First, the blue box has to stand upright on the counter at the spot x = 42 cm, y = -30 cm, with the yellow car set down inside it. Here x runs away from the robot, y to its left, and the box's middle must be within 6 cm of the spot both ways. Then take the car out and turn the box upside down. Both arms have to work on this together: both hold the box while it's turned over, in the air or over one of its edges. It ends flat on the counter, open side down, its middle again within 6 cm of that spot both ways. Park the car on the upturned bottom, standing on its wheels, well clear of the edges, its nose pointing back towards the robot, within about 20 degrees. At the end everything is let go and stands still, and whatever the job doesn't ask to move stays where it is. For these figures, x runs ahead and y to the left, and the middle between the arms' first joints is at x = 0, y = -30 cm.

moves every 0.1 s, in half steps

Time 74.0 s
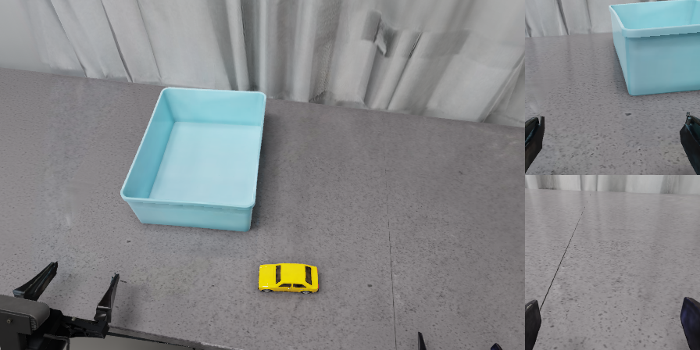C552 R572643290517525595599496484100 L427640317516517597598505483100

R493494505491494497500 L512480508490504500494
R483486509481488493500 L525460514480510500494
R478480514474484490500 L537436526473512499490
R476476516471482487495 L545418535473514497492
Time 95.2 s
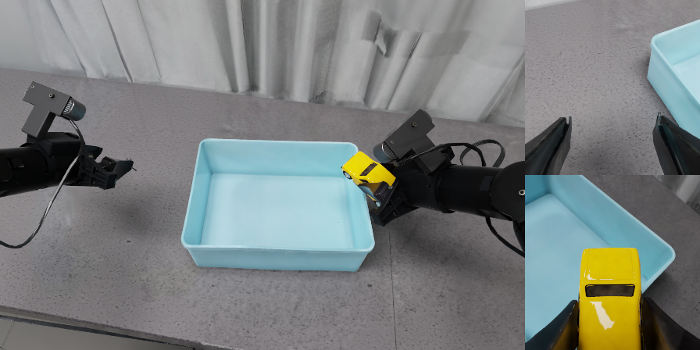C552 R542612343458565563573483566044 L439612354536565567588499453060

R425504521505464493490
R432502516505468493490
R427504513505466493490
R421504510505462493490
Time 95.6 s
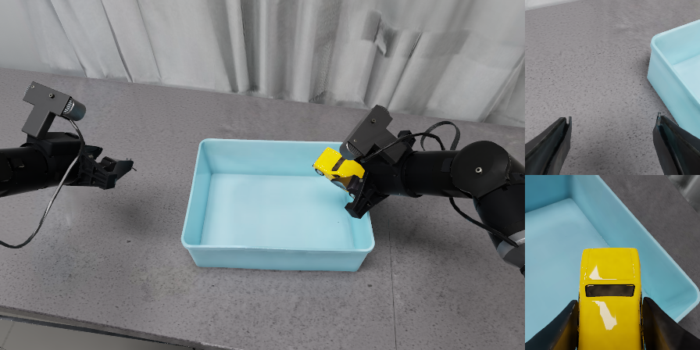C552 R532615349451566557560477577044 L439612354536565567588499453060

R430500506503466493490
R426500505503464493490
R419498504503460493490
R431496500503464493490
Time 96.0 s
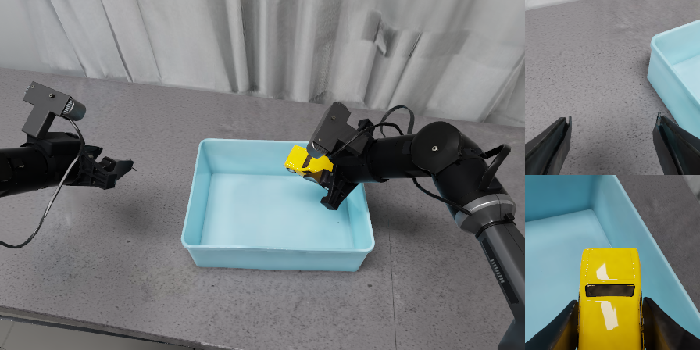C552 R520619355445567549544474586044 L439612354536565567588499453060

R431502498501462492490
R429508498498460490490
R438506495498464490490
R459526485492474491490
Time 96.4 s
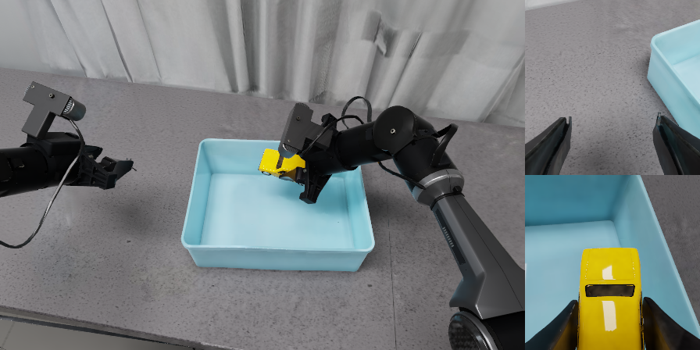C552 R509625359441571538528474592044 L439612354536565567588499453060

R473542476488480490490
R486542476486486490490
R491546473484488491490
R497548470482490491490
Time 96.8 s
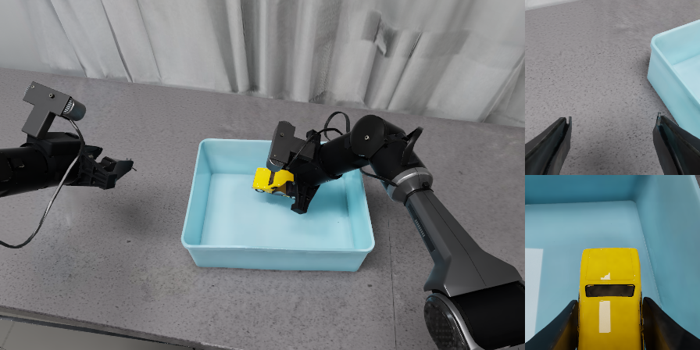C552 R507638360443577529522481596044 L439612354536565567588499453060

R498540468484492493490
R498542468483492493490 L520494500502512502500
R498548468481494493490 L543486503505524505500
R498530468485494495490 L541488501503522506500
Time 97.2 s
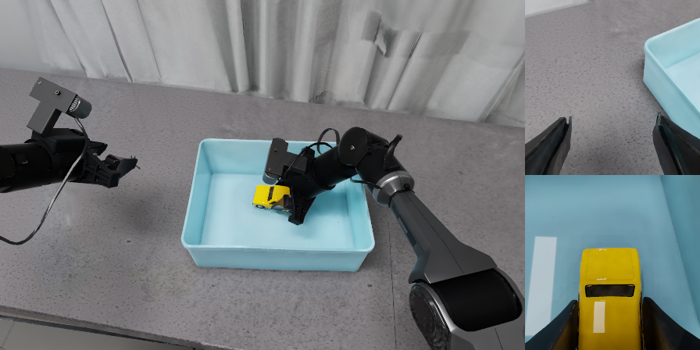C552 R507650359446582522520488597044 L442611355539564566585503448060

R500514467491494497490 L554488497503530506500
R501512469494494499490 L566488496503536508500
R503510469494494499490 L579490496506544509505
R504510467493494497490 L582492496506548509505
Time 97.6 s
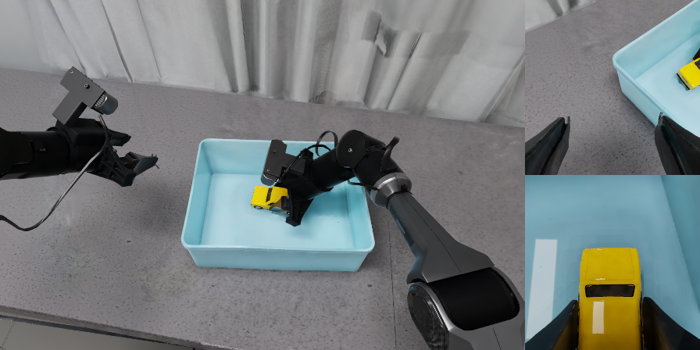C552 R506651360446581522522488597044 L452609356547565560573509432063

R506510466493492495529 L582500494504548510500
R506510466491492495529 L584504493504548510500
R518482462495492497519 L584512491504548510500
R527446457500492500500 L583516489506548509500
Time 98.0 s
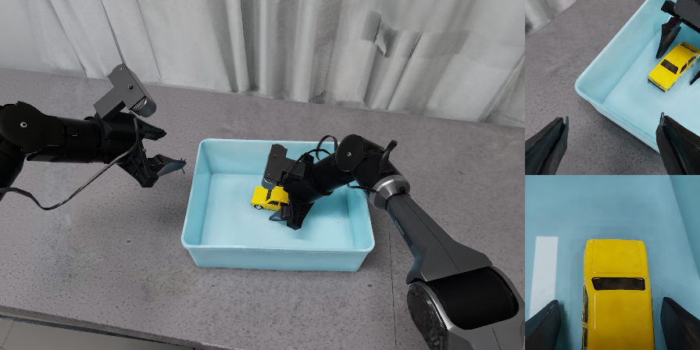C552 R507653359447582521522489597071 L464611357557567548552516416064

R535422457507492503500 L577520488505544507505
R538398463513494506500 L573520485503542506505
R531396468514494508500 L560514485503536504500
R521392470516494511500 L556516482503534504500
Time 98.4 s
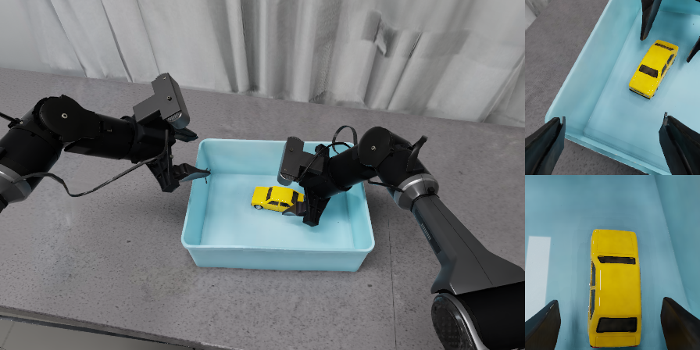C552 R513643357446580526521482596071 L475616358562569537532521408069

R515390469520494513500 L556516482503532504500
R513386467523494514500 L557520480503534504500
R507412472516496511500 L541510479500524500500
R519418470517504513500 L543514478500526500500
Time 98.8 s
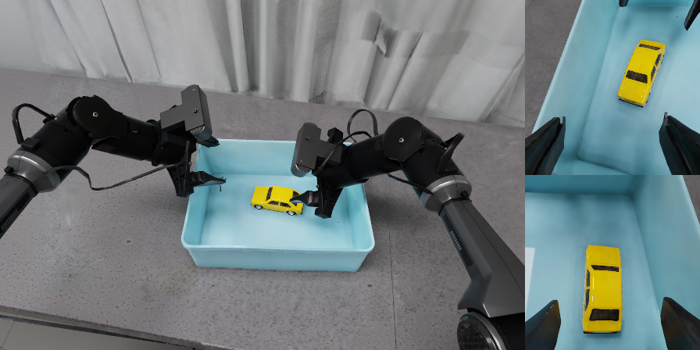C552 R516630355441574534521473594071 L482621358564571530518524405069

R533420466515512516500 L551520479500532502500
R537420469517514515500 L555520476500534502500
R545432468511522516500 L558530474500536502505
R552450462505530515500 L562536473501538504505
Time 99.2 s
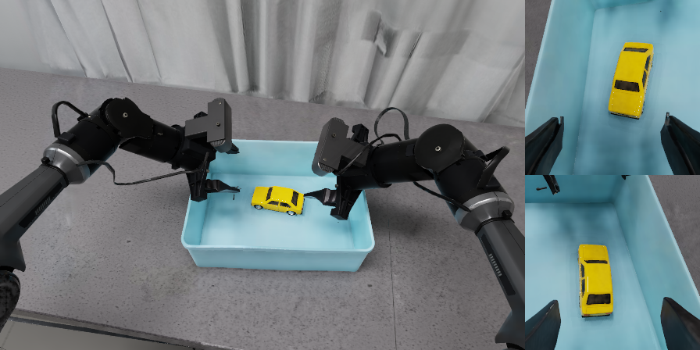C552 R523622352442568545532469589071 L490629359565573521501526403072

R545466468500526514500 L554526474500534502500
R553470466499532516500 L548520473500532500500
R562472463497536519500 L544516472500530500500
R572472459495542519500 L531500470498522498500
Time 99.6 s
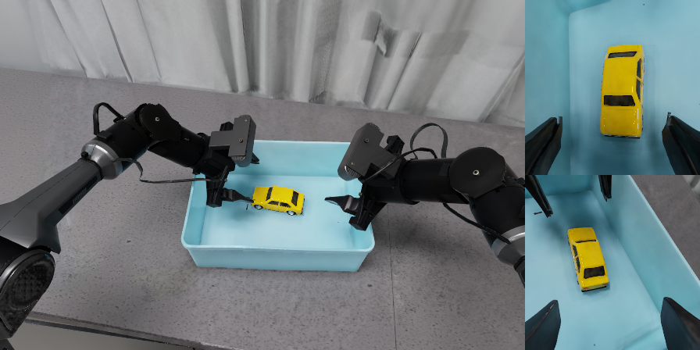C552 R533620347447565555550472582071 L497637360564576512486528405073

R576472458495544519500 L519486468497514496500
R574474459494546521500 L509476468495510495500
R576478458494546521500 L505472469495508495500
R576480460493546519500 L505472469495508495500
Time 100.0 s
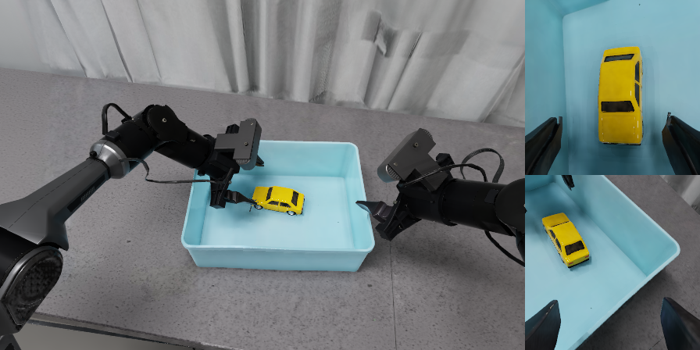C552 R547616341458563565572479567071 L498638359564576511483527405073

R577484462495546519500 L504472467495506495500
R579486462495546519500 L503474473497504494500
R581490461493546517500 L503478481
R581492463493546517500 L502490487
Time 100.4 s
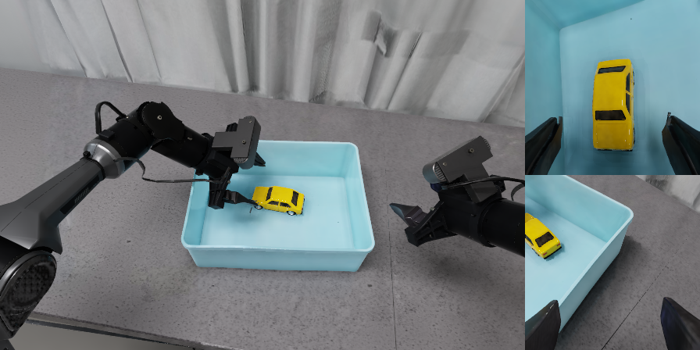C552 R560613335471561573588487546071 L499635357566574509482527406073

R577494464493544516500 L499500492
R552498475494530511500 L499504496
R547500478494526511500
R543502478494524511500
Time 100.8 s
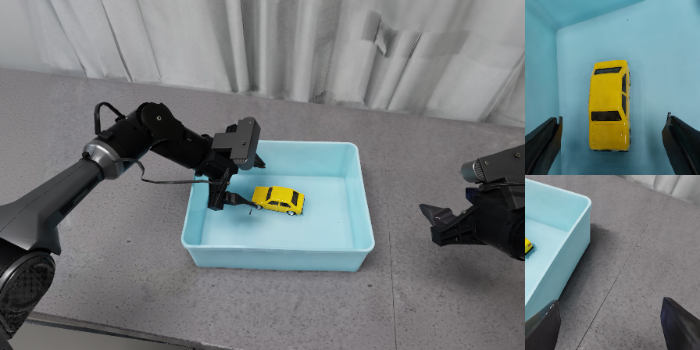C552 R570612331482561577596493528071 L498635356566575508482526405073

R541504477494522511500
R533504478494518509500
R520506484493512507500
R516508487493510507500
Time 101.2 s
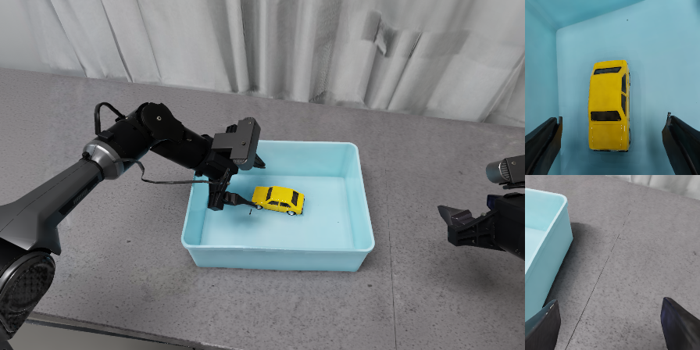C552 R576611329488562578598496519071 L498635356566575508482526405073

R514508487493508507500
R516506487495510505500
R516504487495510505500
R516504489495510505500
